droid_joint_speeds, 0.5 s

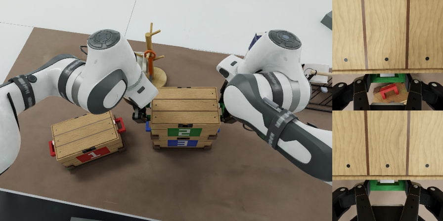R joints -8 7 34 -110 7 119 -76, 521 -114 185, -4 18 -98, 98 17 -1, 57. L joints -18 -6 -12 -123 -11 123 59, 476 136 187, 3 -17 -99, -99 -16 0, 58. Camera 147 0 880, 44 9 -89, 19 -98 -1

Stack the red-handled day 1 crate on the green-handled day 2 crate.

[0.00, 0.00, 0.00, -0.01, 0.01, 0.02, 0.00, 0.05, -0.01, 0.00, 0.00, 0.00, 0.00, 0.01, -0.01, 0.04]
